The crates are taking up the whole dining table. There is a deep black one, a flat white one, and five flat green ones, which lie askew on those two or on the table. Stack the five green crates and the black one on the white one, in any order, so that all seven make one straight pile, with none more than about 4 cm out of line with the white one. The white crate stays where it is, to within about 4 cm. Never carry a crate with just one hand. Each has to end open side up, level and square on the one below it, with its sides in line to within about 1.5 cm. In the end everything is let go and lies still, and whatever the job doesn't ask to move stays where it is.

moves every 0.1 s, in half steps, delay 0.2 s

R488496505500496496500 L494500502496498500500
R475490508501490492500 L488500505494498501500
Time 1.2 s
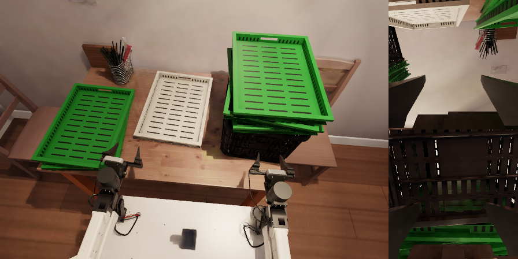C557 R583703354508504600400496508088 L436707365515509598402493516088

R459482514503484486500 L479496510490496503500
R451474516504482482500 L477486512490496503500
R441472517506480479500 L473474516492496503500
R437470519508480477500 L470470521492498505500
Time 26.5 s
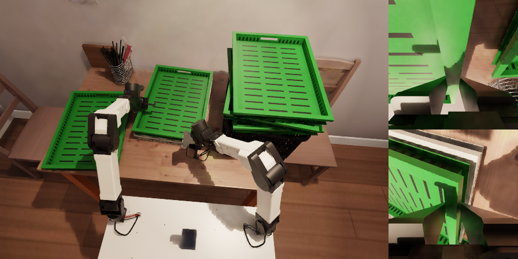C557 R502730388462577551486550414020 L438731442511577563401501516016

hold
hold
R498506500 L500508502
R496514502 L500516504498502500490
R496520502 L500522504
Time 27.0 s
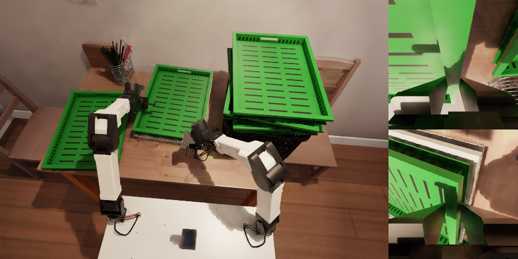C557 R502730388463577551486550415020 L438730442511577563401501516016

R496524500 L500528500
R498518498498500500525 L500520498498500502528
R498512498498500500525 L500514496498500500528
R498510494496500500520 L499510494496500500523
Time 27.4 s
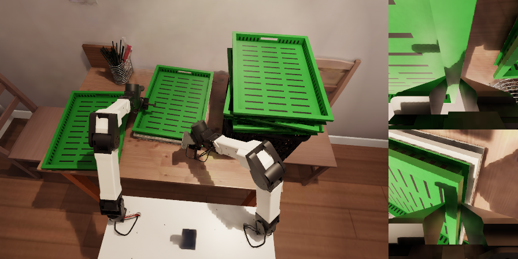C557 R502732389463577553485551415023 L438733444512576564401501517020

R497518484492496499500 L501514490494500501505
R498520482490494499500 L501516490494500502500
R496518482492494499500 L501516490494500502500
R499518484492494499500 L501514490
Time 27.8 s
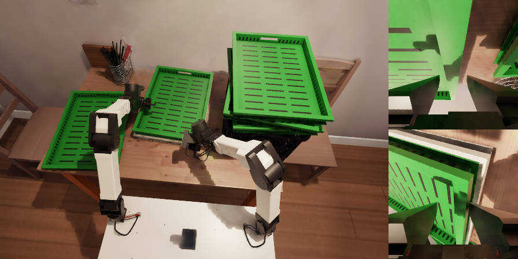C557 R502731391463575555483553417043 L438732444512575565401501517043

R500504482494496499500 L499498490
R502490478 L497482488
R504472476 L495466486
R504464476 L493456487
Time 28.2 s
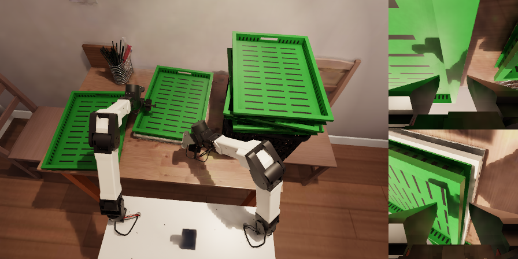C557 R503731388463577552485550415043 L439733442512577562401501517043

R486472475498496502500 L472466482
R468484475498494504500 L454474480498498500500
R450492476499492506500 L436486477
R440496479499492508500 L432494476496500500500
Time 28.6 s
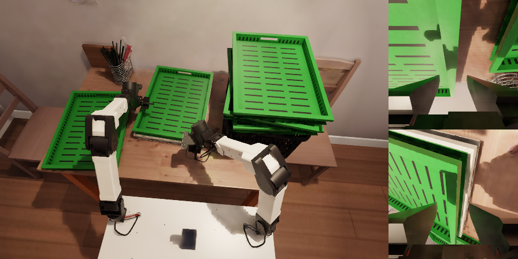C557 R500726384461577551486550414043 L434726440511577563401501516043

R436500481497492510500 L432498476
R434498481497492510500 L432498476496502500500
R432496484499492510500 L434498475
R432496482499490510500 L434500475498500498500
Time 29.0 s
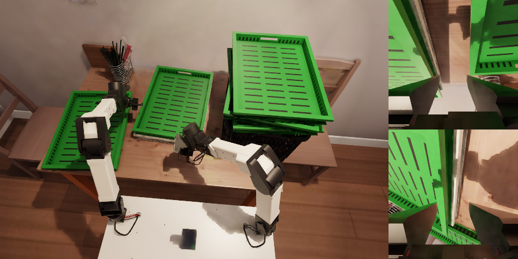C557 R489726380455575548489548413043 L420725435510579561401501514043

R434498481499490510500 L434500475
R434498481499492512500 L434500475
R434498479499492512500 L434500474500502500500
R434498479499492512500 L436502473498502500500
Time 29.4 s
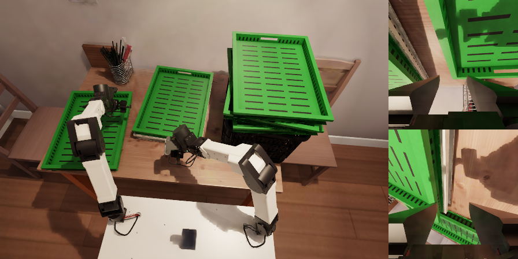C557 R477726377448573544492547412043 L407726431509579560401502512043

R434496479499490510500 L435502471
R434496479499490510500 L435502471500500500500
R436498477499492510500 L436502473
R438500477499492512500 L437504471
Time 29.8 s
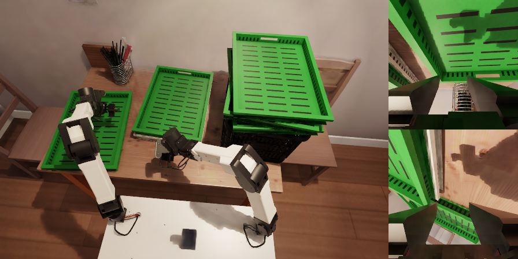C557 R465726373441570541494546412043 L393726426508580560401502511043

R438498477499492512500 L437504469500500498500
R438496477499490512500 L437506469
R438496475499490512500 L437504471
R440498475499490512500 L437500471502502500500
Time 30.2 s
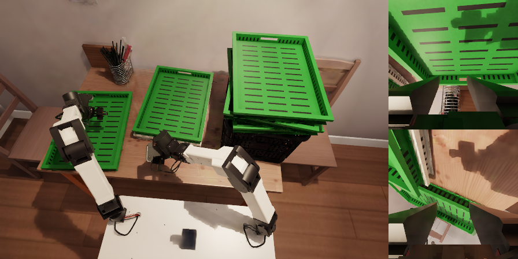C557 R454727369435567537496546411043 L380728420507580559400503508043

R440500475499492510500 L437500469502500502500
R440498475499492510500 L437502469
R440500473499490512500 L439502469504500500500
R440500475499490512500 L439504467
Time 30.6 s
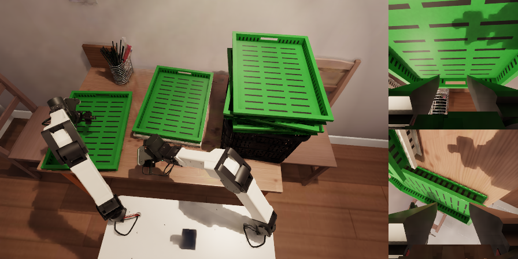C557 R443727364429563533499545411043 L368728414506580560400502506043

R438502475501492512500 L439504467504500500500
R438502475501492512500 L439504467
R438506473501492510500 L441506467502500502500
R438508475501494510500 L441508467504500502500
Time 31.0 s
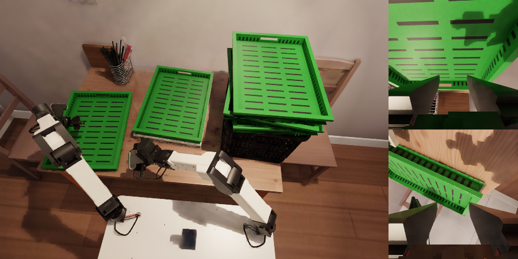C557 R431727360423558529501545411043 L355730407504579561400502504043

R436512475501494510500 L441512467504498500500
R438514477503496510500 L443512469
R461512487502498506500 L466508481
R467512489502498506500 L475508484502502500500
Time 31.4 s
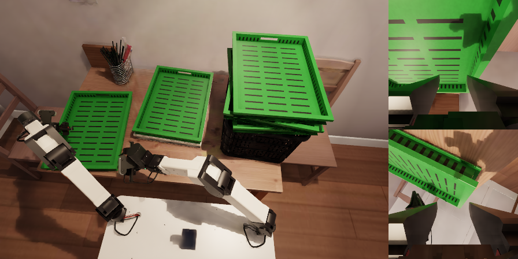C557 R419730355419553525502546411043 L343732400502578562400501501043

R467510493502500506500 L477508488
R467514491502500506500 L473510484
R473514488 L477508486502500500500
R477510494502500504500 L485506491
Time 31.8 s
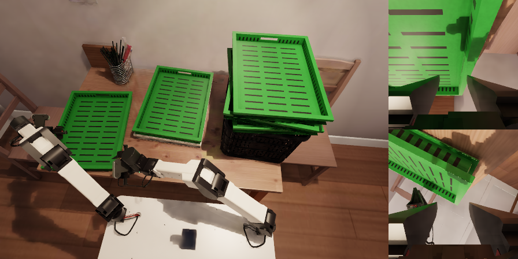C557 R413732353417550525502548412043 L337735397501578562400501500043

R484510495 L488504495
R486510497 L488504497
R486510495502502502500 L490504497
R486510495 L490504495504500500500
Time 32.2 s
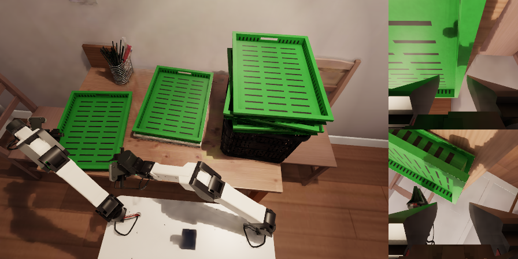C557 R410733351416548525502548412043 L334736395500578562400501500043

R486512495502502502500 L492504495
R492510497 L494502499
R496506500
hold
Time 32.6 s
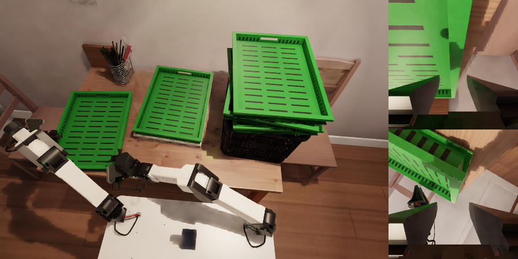C557 R408735350416548525502549413043 L332737394499578563400500499043

hold
R500504502
R500504500
hold
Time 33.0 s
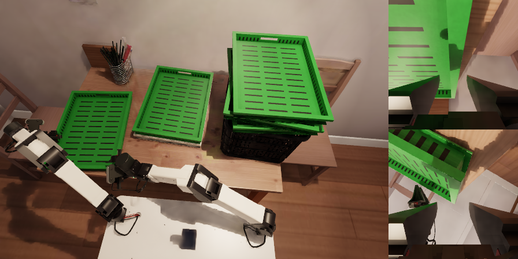C557 R407735351416547526501549413043 L332737394500577563400501499043

R500504500
R500504500
hold
hold
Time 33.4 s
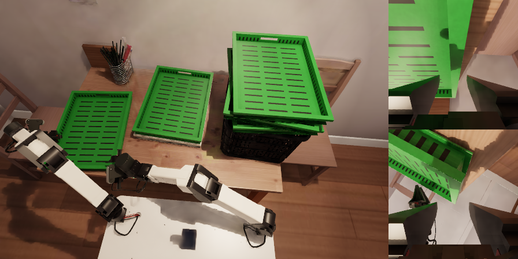C557 R407735351416547526501550413043 L332737394500577564400501500043

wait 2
R495512506 L498512504
R489522511 L499522508
R491522511 L499520508
R493518513 L501518508
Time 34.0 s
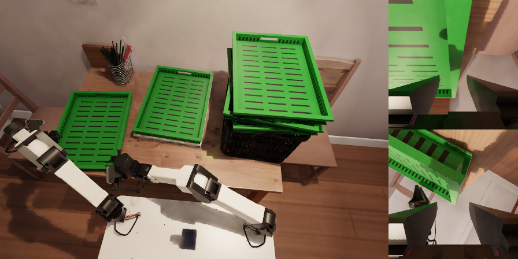C557 R406737351416547526500550413043 L332739395501577564400501500043

R493512511 L501518508
R493514511 L503518508
R497514508 L502516506
R497512508 L502516504
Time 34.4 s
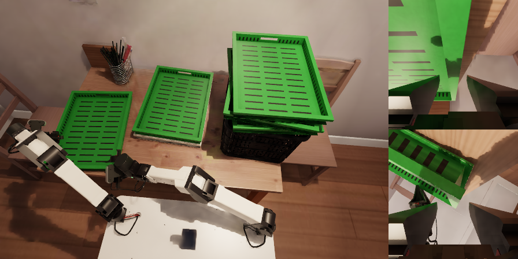C557 R404740353416547527500550413043 L332742396501577564400500501043

R495512506 L502518504
R493514507 L502518504
R496512504 L502514502
R500506502500498496460 L502508500498498498460
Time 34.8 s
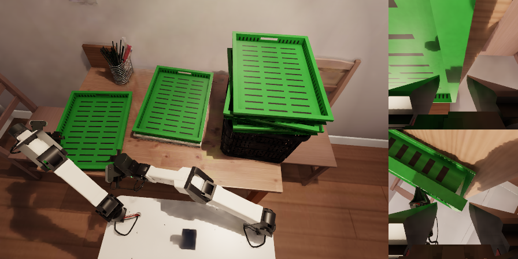C557 R403742354416546527499550413043 L331744397501577564400500501043

R502500500500498498460 L502506500498498500460
R502500500500498498471 L504506500498500500470
R500500500500498500481 L504504500498500498484
R502498500500498500481 L504504500498500498484
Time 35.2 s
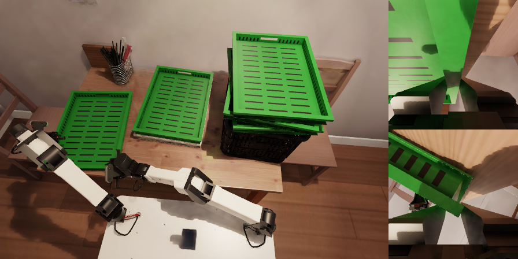C557 R403743355416547527500549413020 L331744397500577564400500500016

R500498500500498500481 L504504500498500498484
L502504500
hold
hold
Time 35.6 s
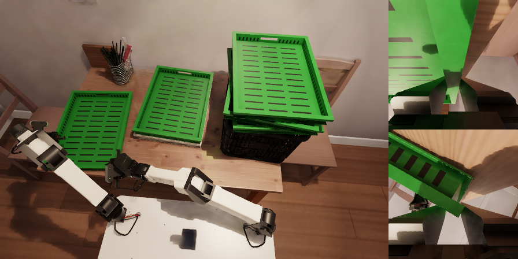C557 R403743355416548527500549413020 L331744397500577564400500500016

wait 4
R502488498 L502490498
R502476500 L502476498
R504460500502500498490 L506460498
R506444499 L508444499502500500490
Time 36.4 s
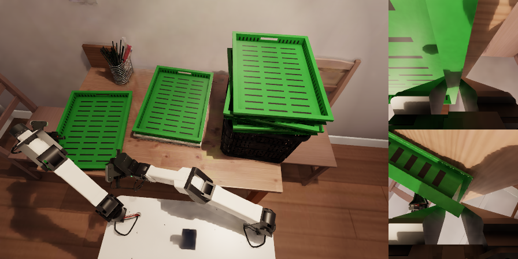C557 R403742355416548526501549413020 L332744397501577563400501500016

R508430501 L512426503
R508420503504502504490 L515412509508502499490
R512408503506502503490 L517400509510502499490
R514400503506502503490 L519394508510502499490
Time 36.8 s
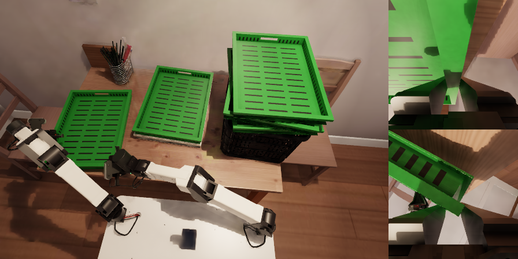C557 R405732354417550525502548412020 L333736395500579561400501499016

R524406502504502502490 L531398509508504497490
R532414501504504504490 L541406511508504499490
R548442500504506504490 L559434513508506499490
R558468497506506503490 L569458512510506499490
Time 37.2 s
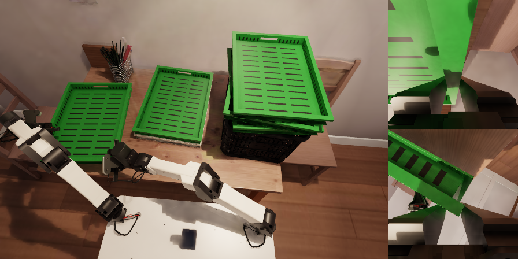C557 R410717354417550525502548412020 L338721396501579561400501500016

R562484499506506503490 L573476514510506499490
R562488499506506503490 L574478516510506499490
R560486499506508503490 L576476518510508501490
R560486499506508503490 L576476518510508501490
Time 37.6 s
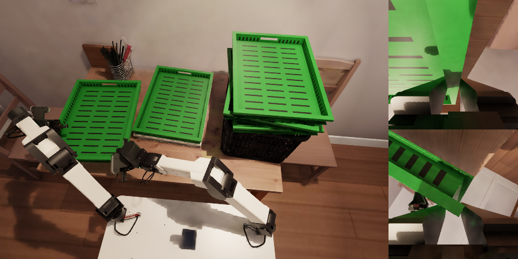C557 R422715352418550528499548412020 L351719396503579561400502503016

R562486499504508504490 L576476516510506501490
R562484501504508504490 L576476518510506499490
R562484501506508503490 L576476518510508499490
R562486501506508505490 L578476518512508499490
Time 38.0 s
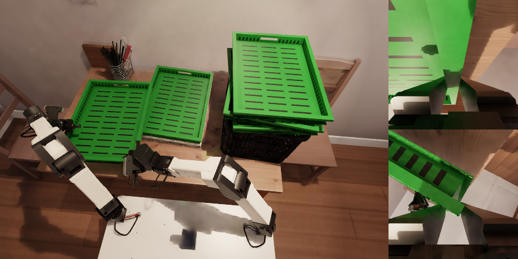C557 R434715351419550531496548412020 L365719397505580560400501506016

R562486501506506505490 L578478516512506499490
R560484501506506503490 L578478518510506499490
R560484501504508504490 L578476520510508499490
R560484501506508505490 L578476520510508499490
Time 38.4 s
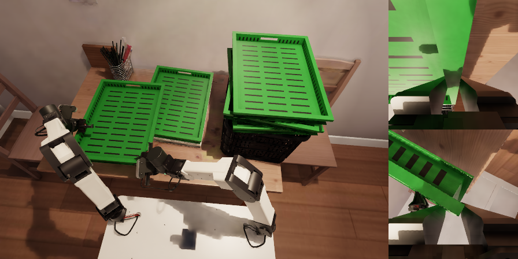C557 R447715350420550534493548413020 L379719398506580560400501509016

R560484501506506505490 L578478518512508499490
R562484503506506503490 L578478520512506497490
R561484507506506503490 L578478523512508497490
R559484511506508505490 L577478528512508497490
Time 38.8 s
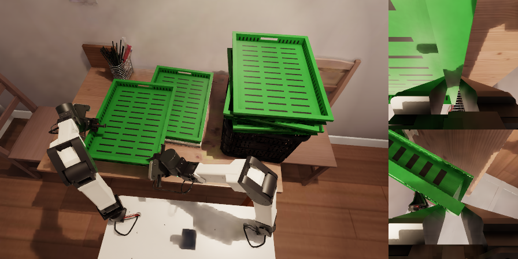C557 R459715349422550536490548413020 L393719399508580560401501513016

R556484517506506505490 L575478536512508499490
R554484526506506505490 L574478542512508497490
R549484534506506503490 L566478551512506497490
R546484540506506503490 L563478557510508497490
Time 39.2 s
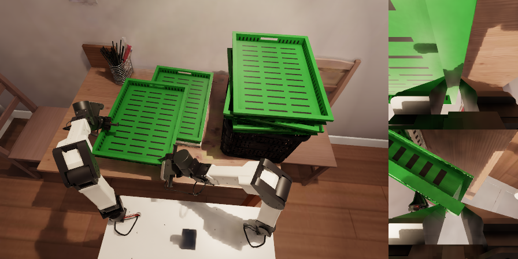C557 R471716351423550539487548413020 L406719404510579560401501516016

R542484549508506503490 L560476565510508497490
R541484553508506503490 L558476567512506497490
R537484555508504503490 L552478570512506497490
R535484559508504503490 L550478572510506497490
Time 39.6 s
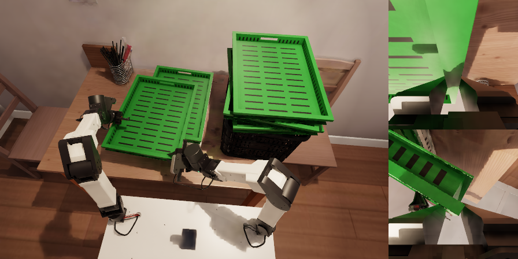C557 R479716358424550541484547413020 L416719413512580559402500519016

R531484560508504503490 L548476574510506497490
R529484560508504503490 L546478572510506497490
R527484556508504503490 L544478567510506495490
R524484548508504503490 L537478559510504495490
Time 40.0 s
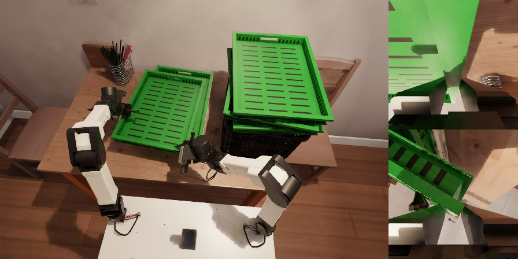C557 R486717368425550543482547414020 L425720425513579559402500522016

R517482539508502503490 L530478546510504497490
R513484533508502503490 L525480538508504497490
R509486529508502503490 L521482534508504497490
R508486525508502503490 L519482531508504495490
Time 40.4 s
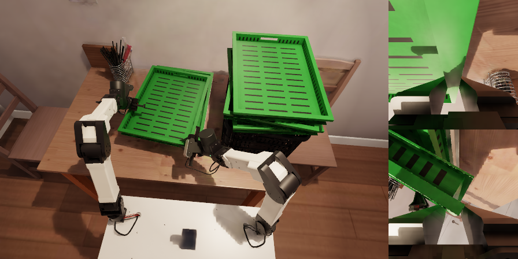C557 R490717375426550544480547414020 L430720433514579560403500523016

R506486522508502503490 L516482527508502495490
R503484516508500503490 L512482521508502497490
R501486516508500503490 L511484517508502497490
R501488516508500503490 L510486519508502497490
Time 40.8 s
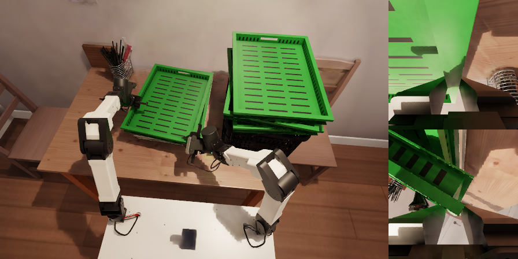C557 R492718378426550545480548414020 L433721436515579560403500524016

R501490516506502503490 L512488521508502497490
R503490516506502503490 L512488521508502497490
R501488512506502503490 L509486515508502497490
R499486508506500503490 L507482511508502497490
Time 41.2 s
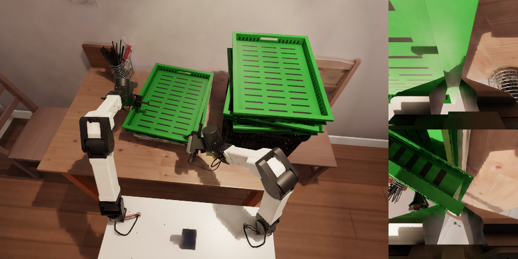C557 R493719380426550546480548415020 L434722438515579560403500524016

R497484508506500503490 L505482512508502497490
R497484506506500503490 L505482510508502497490
R497484506506502503490 L505482510508502497490
R497484506506502503490 L505482510508502497490
R497484506506502503490 L505482510506502498490
R496486504506500503490 L505484508506502498490
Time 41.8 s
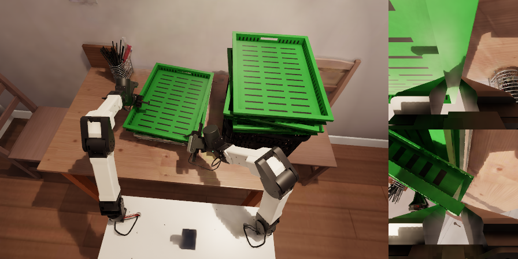C557 R493719380426550546480549415020 L434722439515578560403500524016

R498488504 L504488506
R498490502 L504494504
R498492500 L504498500
R498496500 L502498500
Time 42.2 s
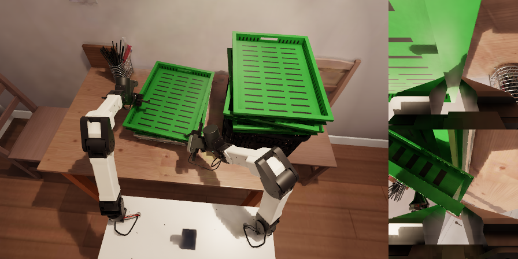C557 R493718381426548547479550416020 L434720440516577562403500525016

hold
hold
hold
hold
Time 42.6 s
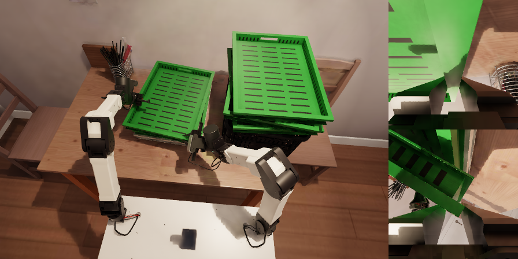C557 R493718381426547547479550416020 L434720440516576563403500525016

hold
hold
hold
L502502498
L502504498
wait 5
R502508500 L500508498
R502514500 L498514498
R502520500 L496518500498498500490
R502520500498500500490 L496516502
R502516500 L496512502
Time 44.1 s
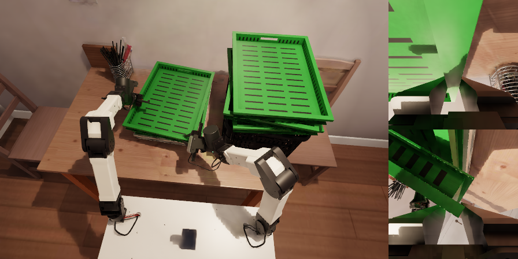C557 R493719381425547547479550416020 L434721440516577562403500525016

R504516500 L494514501
R504520498 L492518501
R504520498 L492516501
R504516498496500500519 L492512499
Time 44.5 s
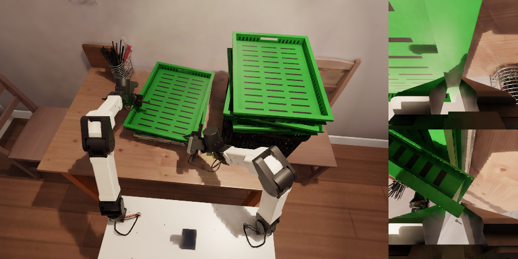C557 R493720381425546548479552417020 L434723440517576562403501525016

R504512496494500501519 L492510499
R506512496494500499516 L492508499
R509524493490502495500 L492508499
R509524493490502495500 L492508499
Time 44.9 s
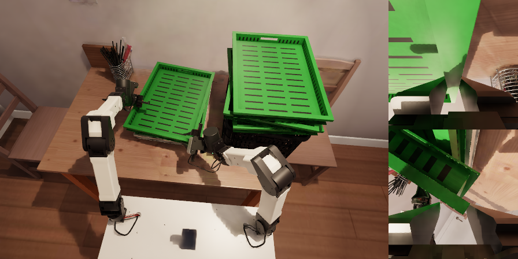C557 R492719382424543548478553418037 L434723440517576562403501525016

R507520493490502497500 L492508499
R506516496494502497500 L492506499
R504510498493506491500 L494506499
R504506500493510483500 L494506499
